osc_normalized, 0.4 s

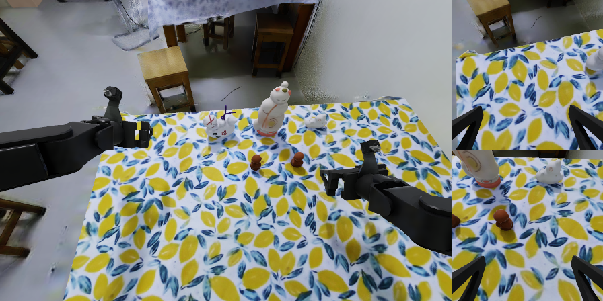R 445 -283 124, 70 11 -71, 14 -99 -1, 99. L 551 287 161, 66 -10 -74, -15 -99 1, 96. Base. Camera 217 26 622, 50 0 -86, 1 -100 0

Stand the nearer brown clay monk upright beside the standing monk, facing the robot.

[-0.024, -0.264, 0.114, -0.037, 0.049, -0.006, -0.99, 0.000, 0.000, 0.000, 0.000, 0.000, 0.000, -0.94, 0.000, 0.000, 0.000]
